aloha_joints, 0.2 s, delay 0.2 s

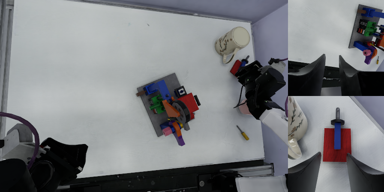R joints -7 110 62 17 25 15, 491 -433 73, 73 -51 -46, -59 -81 -2, 43. L joints 6 56 68 -66 16 -40, 216 261 229, 58 -22 -79, 47 -70 54, 23. Camera 297 199 700, 12 -23 -97, -2 -97 23
[0.098, 0.986, 1.179, -1.160, 0.275, -0.690, 0.28, -0.130, 1.917, 1.090, 0.299, 0.428, 0.262, 0.52]

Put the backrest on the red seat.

[0.098, 0.986, 1.179, -1.160, 0.275, -0.690, 0.28, -0.134, 1.930, 1.076, 0.309, 0.446, 0.262, 0.53]
